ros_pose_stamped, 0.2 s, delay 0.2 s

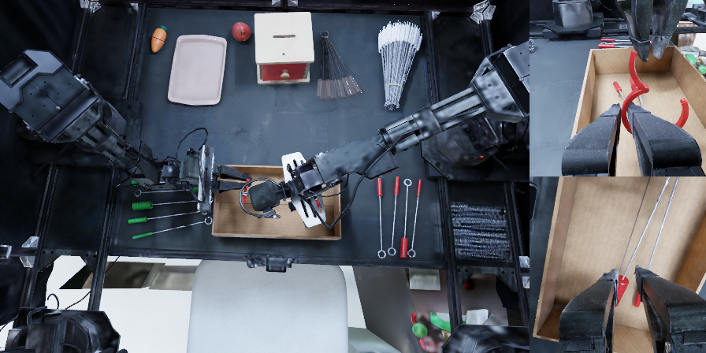R -181 -26 105, -6 23 -97, 94 34 2, 13. L -140 75 94, 0 -100 -10, -100 0 1, 5. Camera -312 20 831, 25 2 -97, 4 -100 -1
right_pose: {position: {x: -0.1811, y: -0.0262, z: 0.1053}, orientation: {x: -0.570, y: -0.813, z: -0.079, w: 0.092}}
right_gripper: {position: 0.0129}
left_pose: {position: {x: -0.1397, y: 0.0748, z: 0.0941}, orientation: {x: 0.525, y: -0.522, z: 0.472, w: 0.479}}
left_gripper: {position: 0.0048}

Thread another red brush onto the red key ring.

right_pose: {position: {x: -0.2177, y: -0.1498, z: 0.1036}, orientation: {x: -0.327, y: -0.943, z: -0.043, w: 0.046}}
right_gripper: {position: 0.0137}
left_pose: {position: {x: -0.1398, y: 0.0748, z: 0.0940}, orientation: {x: 0.525, y: -0.522, z: 0.472, w: 0.479}}
left_gripper: {position: 0.0000}
